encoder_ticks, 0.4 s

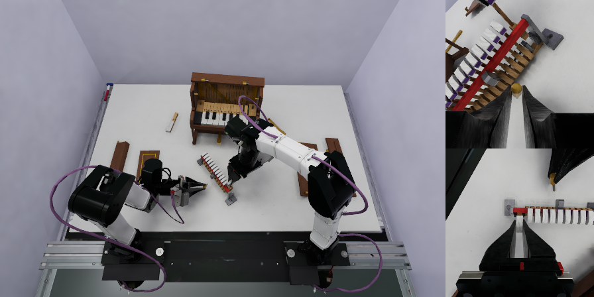R joints 41 106 85 -68 -10 94, 223 -25 118, -10 14 -99, 80 60 0, 9. L joints -19 95 13 55 69 62, 218 82 66, 2 -99 -16, -81 7 -59, 11. Camera -159 19 971, 51 -1 -86, 1 -100 1
2517,3255,3020,1275,1931,3119,9,1837,3123,2196,2669,2833,2748,11

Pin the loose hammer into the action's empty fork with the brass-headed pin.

2527,3246,2998,1300,1943,3141,0,1837,3123,2197,2669,2833,2748,0
